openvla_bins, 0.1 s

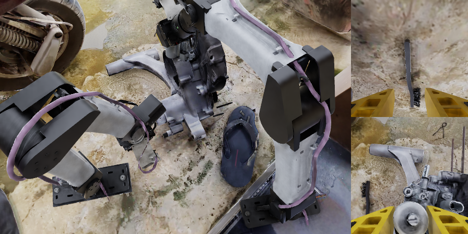R -15 -228 710, -35 -6 93, 82 -50 28, 31. L -122 67 817, -6 21 98, -86 49 -16, 30. Camera 899, -1 -34 -94

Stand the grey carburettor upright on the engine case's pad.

128 128 128 128 128 128 0 128 128 128 128 128 128 83
